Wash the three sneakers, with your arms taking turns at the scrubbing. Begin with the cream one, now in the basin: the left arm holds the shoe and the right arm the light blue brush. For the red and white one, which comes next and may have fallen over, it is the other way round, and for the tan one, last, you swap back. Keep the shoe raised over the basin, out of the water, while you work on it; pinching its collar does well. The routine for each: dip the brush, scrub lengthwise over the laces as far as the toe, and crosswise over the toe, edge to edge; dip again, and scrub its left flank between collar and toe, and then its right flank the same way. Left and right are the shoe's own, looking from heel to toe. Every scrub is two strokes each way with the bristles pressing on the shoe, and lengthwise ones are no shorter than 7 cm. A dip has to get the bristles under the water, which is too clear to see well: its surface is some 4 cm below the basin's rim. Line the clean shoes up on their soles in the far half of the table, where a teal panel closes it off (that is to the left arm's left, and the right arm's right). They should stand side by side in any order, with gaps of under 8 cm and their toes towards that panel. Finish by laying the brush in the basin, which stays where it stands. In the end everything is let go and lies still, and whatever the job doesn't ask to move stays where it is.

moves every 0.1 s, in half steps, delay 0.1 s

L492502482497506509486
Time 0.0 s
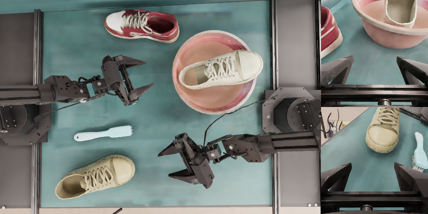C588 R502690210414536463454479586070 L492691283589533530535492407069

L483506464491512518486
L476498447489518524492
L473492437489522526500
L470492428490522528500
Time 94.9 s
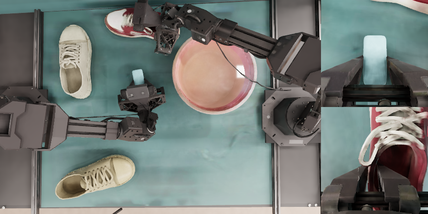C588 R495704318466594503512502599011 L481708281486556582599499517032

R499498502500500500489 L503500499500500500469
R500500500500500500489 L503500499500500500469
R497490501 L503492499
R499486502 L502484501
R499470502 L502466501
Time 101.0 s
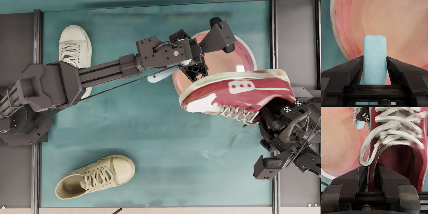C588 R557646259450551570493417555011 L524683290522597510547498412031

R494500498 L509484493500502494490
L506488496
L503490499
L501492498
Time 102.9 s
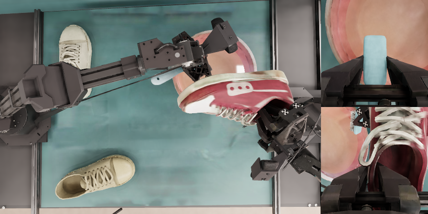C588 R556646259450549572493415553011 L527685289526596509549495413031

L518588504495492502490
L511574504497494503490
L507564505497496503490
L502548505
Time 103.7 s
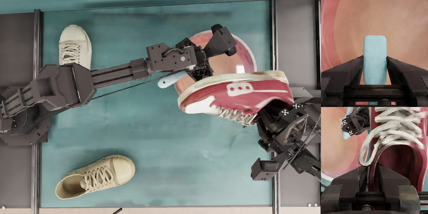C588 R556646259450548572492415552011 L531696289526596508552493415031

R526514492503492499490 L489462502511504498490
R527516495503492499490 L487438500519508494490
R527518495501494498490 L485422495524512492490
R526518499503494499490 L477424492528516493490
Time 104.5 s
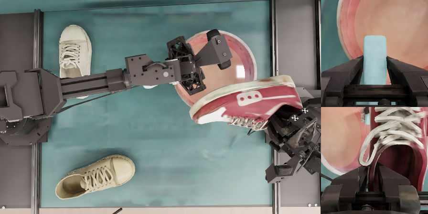C588 R564652257444546569488413548011 L523677288534590528540513409031

R516522521505502498490 L450444480539522497490
R510522527505504498490 L449450471541522498490
R508520532505506498490 L449454469541522498490
R504520537504508499490 L451460464541522498490
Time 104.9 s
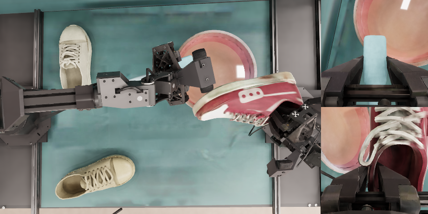C588 R566655259444545570486412545011 L515667284540582542529532410031

R500518540506510500490 L455462459541522498490
R495516543507510498490 L458466457541522498490
R492516542507510498490 L461470454543522498490
R487514542507510498490 L467476454543522498490
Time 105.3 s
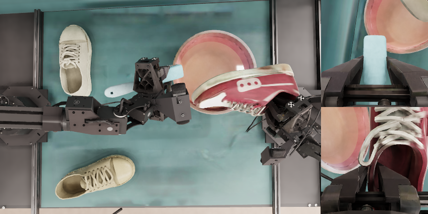C588 R566658266447543574489411544011 L505656276550567555517555418031

R483512541509508499490 L474478453541522498490
R478510537509508499490 L481482457541522498490
R473508535509506499490 L485486459544522496490
R465502532507504498490 L494492464544520496490
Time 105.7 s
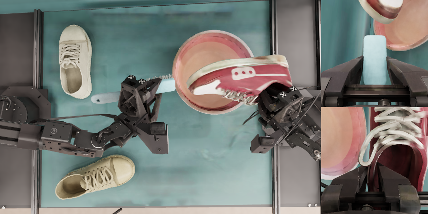C588 R562660273451539578492409541011 L500649267561551561508573432031

R458500528507502498490 L501494466544520496490
R450494520507500498490 L509500474543518498490
R447488513504498501490 L515502482539516499490
R455484507504496501490 L517510489530512500490
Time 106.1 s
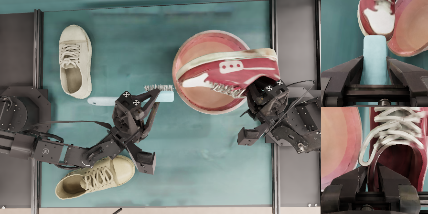C588 R555661277452537579491408537011 L500645261570533563504587451031

R463486504 L517516493523510500490
R467488503502498501490 L519522494520508503490
R471488503501498503490 L519526494518506504490
R477488505 L518528496515504505490
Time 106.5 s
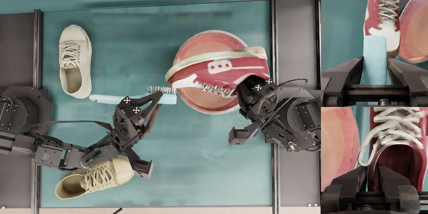C588 R549660277450536579490407535011 L501642260575523562504592461031

R480488503501498503490 L517534495513504507490
R480488503 L516534497511504506490
R480488503 L516534497511504504490
R482488502 L516534497511502504490
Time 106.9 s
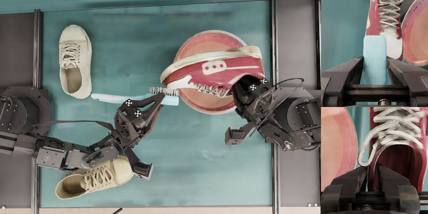C588 R546659278448535578489407534011 L503641259577519561503594467031

R490490503 L515534501509500505490
R495492502 L512536502506500508490
R497492503 L510536501504500508490
R497492503 L509536503504498508490
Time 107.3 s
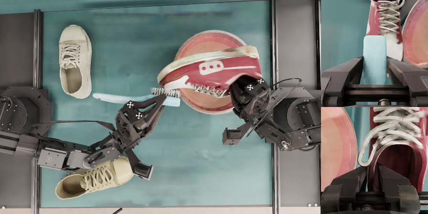C588 R544659277448534578489407534011 L503641259578516560503595470031

R497490503 L509536503504498508490
R497490503 L505524504
R499494504 L503516503
R501498503 L501506503
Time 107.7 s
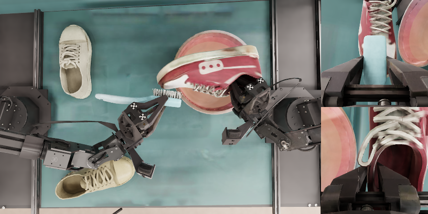C588 R544658278448534578490407534011 L504645258578518560500596471031

L501504503
hold
hold
hold
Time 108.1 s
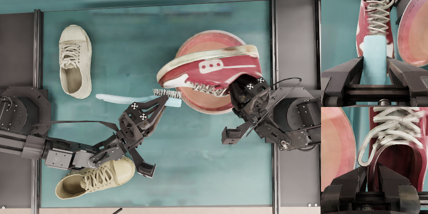C588 R544658278448534578490407534011 L505646259578518560500596471031

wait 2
L501508498501500496490
L501516496503500492490
L504520518
L505520540
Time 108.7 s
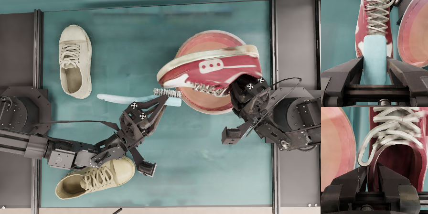C588 R544658278448534578490407534011 L505648259578515561503596472031

L513510536
L520504520
L544500503
R498498495 L563490495
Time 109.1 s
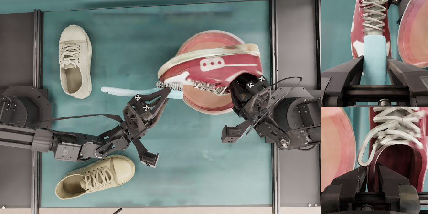C588 R544658279450535579491407535011 L507650264578515561502596473031

R498498495 L578486496
R497498497 L584482498
R497498497 L559484500
L557482501
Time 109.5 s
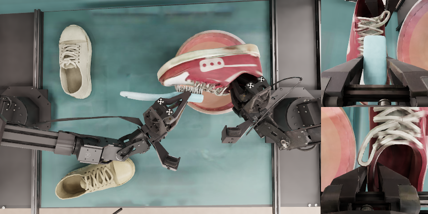C588 R544658279449535579490407535011 L520651261578516560501596473031

L563480501
L556480503
L540480506
L512482508
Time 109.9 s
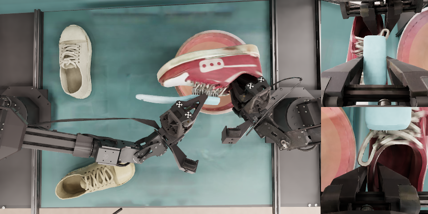C588 R544658278449534579490407535011 L529651260578516560501596473031

L490480511
L462484518
L438486520
L417480524498496495490
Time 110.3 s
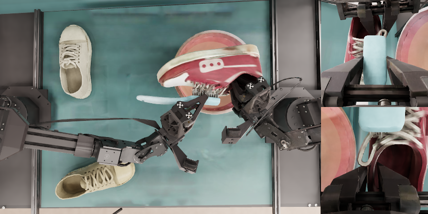C588 R544658278449534579490407534011 L528652260579516560500596473031

L411476523499496496490
L431472520499496496490
L436474520499496496490
L429480519498496493490
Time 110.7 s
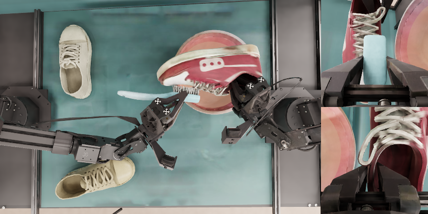C588 R544658278448534579490407534011 L516652262578517560500596473031

L437478516498498493490
L453480513
L482482508
L504480506
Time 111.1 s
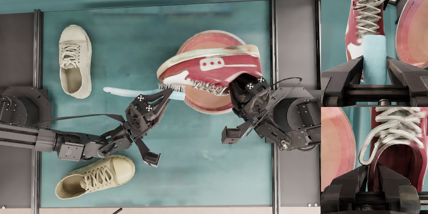C588 R544658278448534578490407535011 L507652264578516560501596473031

L533480503
L558478499
L575482497
L582482495
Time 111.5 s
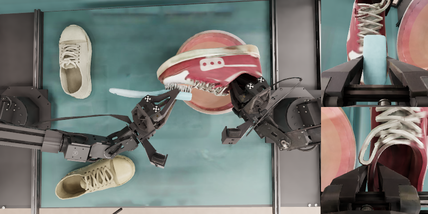C588 R544658278448535578490407535011 L513651263578516560502596473031

L560484498
L556482499
L564480499
L555478500
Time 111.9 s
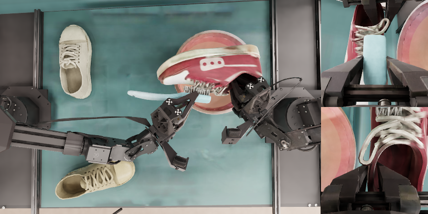C588 R544658278448534578490407535011 L523651262578516560501596473031

L542480502
L513482507
L490480509
L461484514
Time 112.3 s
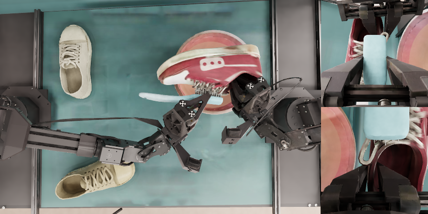C588 R544658278448534578490407535011 L531651261578516560501596473031

L437486516
L419476518
L412472520499498496490
L433474514
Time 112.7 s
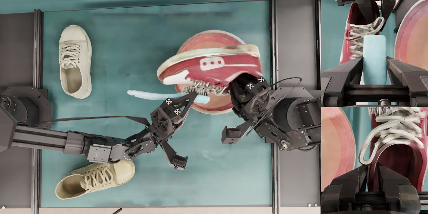C588 R544658278448534579490407534011 L521653262578517560500596473031

L438476514500498494490
L430480513500498494490
L438478512
L452480509
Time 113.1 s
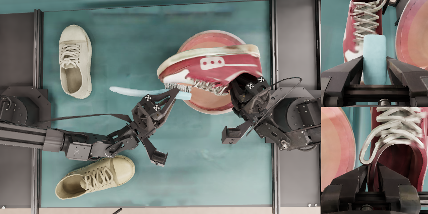C588 R544658278448534579490407534011 L510652264578516561501596473031

L482492479506504494490
L504498453512510491490
L511500451511510493490
L506520470513508498490
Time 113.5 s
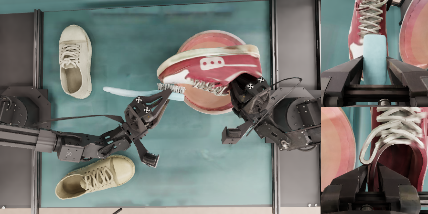C588 R544658278448534578490407535011 L507651262579511560504597476031

L499530496513504498490
L494534511513500498490
L495530515513498498490
L495524513511498498490
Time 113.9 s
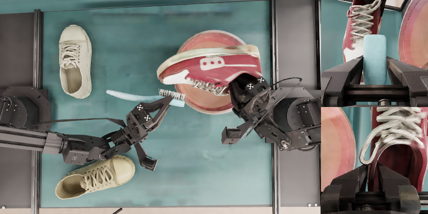C588 R544658278448534578490407535011 L508656260581506558505599484031

L495518509509500499490
L495516507507500498490
L495514509506498500490
L497514509506498500490
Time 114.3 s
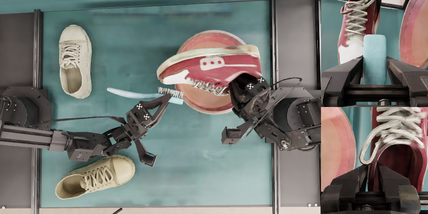C588 R544658278448534578490407535011 L507660262581502558506599489031

L495514509507498498490
L495512507
L496504505
L497500503
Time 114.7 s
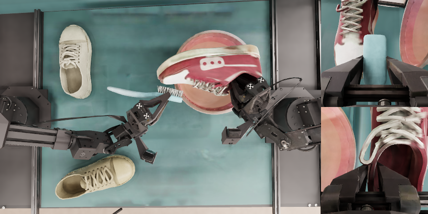C588 R544658278448534578490407535011 L507662263581500559506600492031

hold
hold
hold
L497494509495504502490
L494486517491508507490
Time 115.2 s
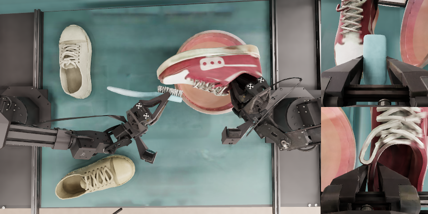C588 R544658278448534578490407535011 L507663263581500559505600492031

L492480529490506505490
L491478537494502500490
L497462514489500500490
L501444490483502500490
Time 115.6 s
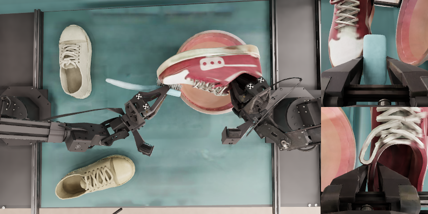C588 R544658278448534578490407535011 L506663268582507557501599487031

L504426482477502498490
L509412482473504497490
L508408496472504496490
L505408510470502496490
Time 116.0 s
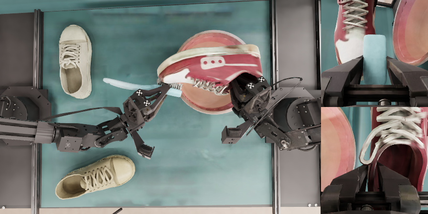C588 R544658278449534579491407535011 L506656266582518555496597475031

L501408528472500494490
R499502497 L500410542472500494490
R498502495 L497416545474498495490
R497500497 L497422544474498495490
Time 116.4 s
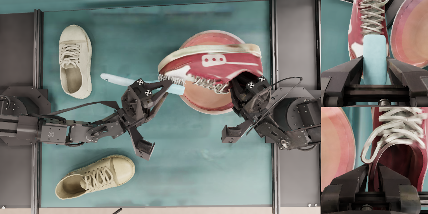C588 R544658279449534579491407535012 L507648267582527550493592462031

R497500497 L499426525479498495490
R497500497 L502428511481498493490
L505454485493498491490
L506476466504500489490
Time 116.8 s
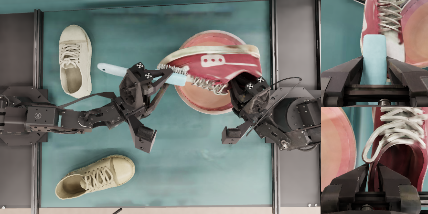C588 R543658278448535578490407535012 L507639272581535548492586450031

R503500503 L504502470515502488490
R503500503 L503532480522504493490
R503500503 L503550484527504497490
R503500503 L504554478530504498490
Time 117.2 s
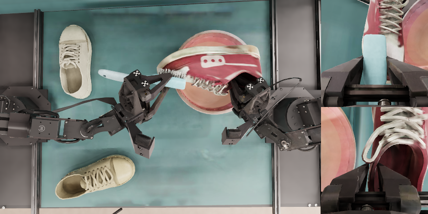C588 R543658278448535578490407534012 L506641270582526552499590457031

L503560473530502498490
R498496499 L502568475528500499490
R498496499 L500574494528500499490
R496494499 L495580509528498499490
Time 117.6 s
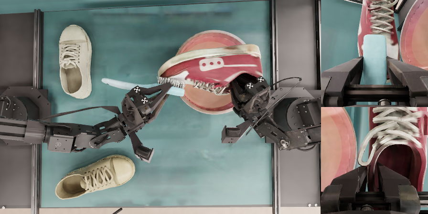C588 R544659278450535579489407535011 L507648266583514554502596472031

R497496497 L491582526525496501490
R497498497 L490574541523496500490
L495534521513498500490
L501496496502498501490
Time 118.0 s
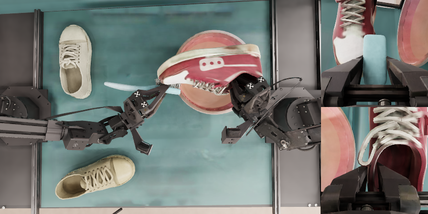C588 R544658278448534579491406534011 L505662268583505556503599487030

L505464480491500501490
L508442477483500500490
L509422480475502498490
L508410488472504496490
